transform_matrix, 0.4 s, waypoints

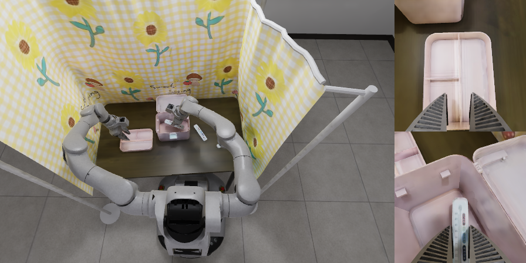R 615 131 88, 18 34 -92, 93 -37 4, 27. L 508 423 85, 3 -26 -97, -100 -9 0, 39. Camera -155 -40 1425, 47 0 -88, 2 -100 1
right matrix: 0.325 0.929 0.179 0.615 0.865 -0.368 0.340 0.131 0.382 0.045 -0.923 0.088; gripper: 0.027
left matrix: 0.088 -0.996 0.026 0.508 -0.961 -0.091 -0.259 0.423 0.261 -0.002 -0.965 0.085; gripper: 0.039

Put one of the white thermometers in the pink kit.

right matrix: 0.317 0.932 0.178 0.618 0.869 -0.360 0.339 0.132 0.380 0.048 -0.924 0.040; gripper: 0.022
left matrix: 0.096 -0.995 0.027 0.508 -0.961 -0.099 -0.259 0.424 0.260 -0.001 -0.965 0.085; gripper: 0.040
